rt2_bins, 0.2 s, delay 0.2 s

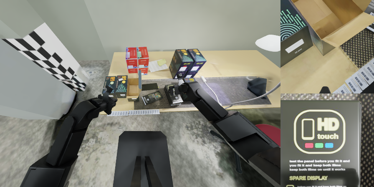R 545 -245 106, 43 8 -90, 20 -98 1, 99. L 417 177 190, 58 -41 -71, -58 -82 0, 0. Base. Camera 217 26 627, 50 1 -87, 1 -100 0

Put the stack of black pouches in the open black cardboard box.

0 128 128 123 128 128 128 2 128 128 128 128 128 128 255 128 128 128
